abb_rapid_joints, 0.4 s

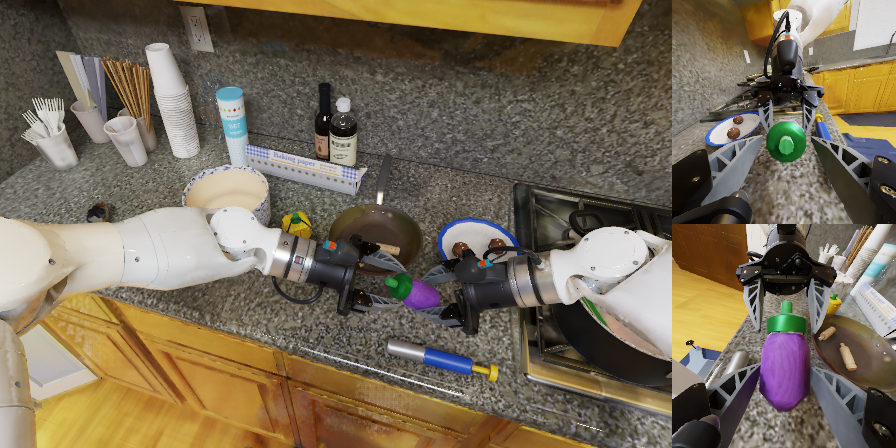R joints 26 -50 -54 -75 81 -22 56, 495 -82 79, 6 80 -60, 99 3 14, 50. L joints -16 -52 46 -81 -88 -29 -42, 491 -37 103, 7 -95 -29, -99 -2 -17, 61. Camera 87 -15 668, 68 15 -72, 21 -98 0
T_ROB_R: MoveAbsJ [26.2,-50.1,-53.8,-75.4,80.6,-21.8,55.6], vmax, fine, tool0;
T_ROB_R: g_MoveTo 49.9;
T_ROB_L: MoveAbsJ [-16.0,-51.8,46.5,-81.3,-88.0,-28.7,-42.4], vmax, fine, tool0;
T_ROB_L: g_MoveTo 60.6;

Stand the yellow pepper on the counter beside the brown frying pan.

T_ROB_R: MoveAbsJ [26.2,-50.1,-53.8,-75.5,80.6,-21.8,55.6], vmax, fine, tool0;
T_ROB_R: g_MoveTo 8.1;
T_ROB_L: MoveAbsJ [-17.6,-49.4,46.7,-81.9,-88.0,-28.0,-44.4], vmax, fine, tool0;
T_ROB_L: g_MoveTo 61.1;
